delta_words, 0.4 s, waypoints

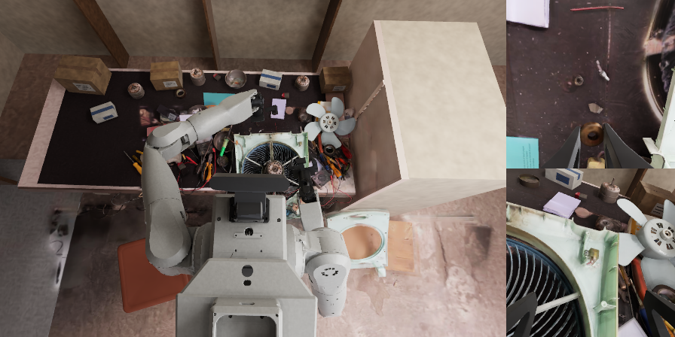R 250 1168 444, 0 35 94, 96 -28 10, 89. L 34 1176 672, 10 99 11, 7 10 -99, 19. Camera 1304, 1 95 32, 100 -1 0

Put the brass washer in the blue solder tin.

R right 1 up 2 away 1 close 1 L left 104 down 5 near 121 tipaway 10 cw 9 tipleft 4 close 19
